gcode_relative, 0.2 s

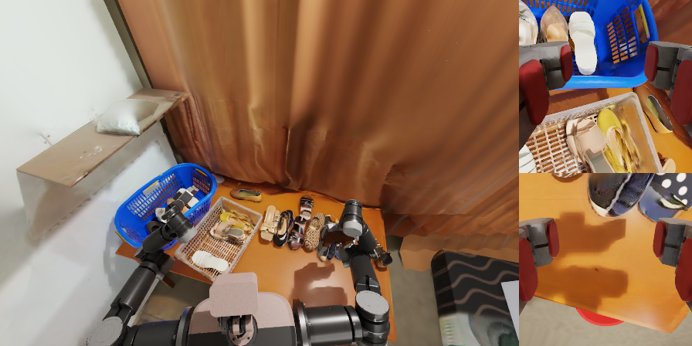R 336 -431 162, -1 -1 -100, -1 -100 1, 105. L 618 292 354, 70 15 -70, 55 -74 38, 82. Camera -85 -70 1268, 67 -2 -74, -7 -100 -4

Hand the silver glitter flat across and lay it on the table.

T1 G91 G1 X0.0 Y0.0 Z0.0 A0.0 B0.0 C0.0 S106.0
T2 G91 G1 X7.7 Y57.3 Z-58.8 A0.6 B9.6 C-1.3 S81.1
